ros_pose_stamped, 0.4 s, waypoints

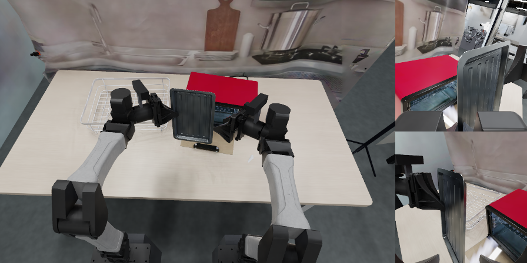R 365 -119 289, 57 80 -18, 77 -60 -21, 58. L 423 46 273, 47 -87 -12, -84 -49 25, 7. Camera -80 -25 892, 57 -2 -82, 1 -100 3
right_pose: {position: {x: 0.3654, y: -0.1187, z: 0.2888}, orientation: {x: -0.718, y: -0.274, z: -0.534, w: 0.352}}
right_gripper: {position: 0.0580}
left_pose: {position: {x: 0.4232, y: 0.0455, z: 0.2732}, orientation: {x: 0.686, y: -0.300, z: 0.522, w: 0.407}}
left_gripper: {position: 0.0067}

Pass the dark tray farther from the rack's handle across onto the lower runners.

right_pose: {position: {x: 0.3885, y: -0.0926, z: 0.2854}, orientation: {x: -0.716, y: -0.270, z: -0.547, w: 0.339}}
right_gripper: {position: 0.0593}
left_pose: {position: {x: 0.4242, y: 0.0463, z: 0.2713}, orientation: {x: 0.689, y: -0.298, z: 0.520, w: 0.406}}
left_gripper: {position: 0.0000}
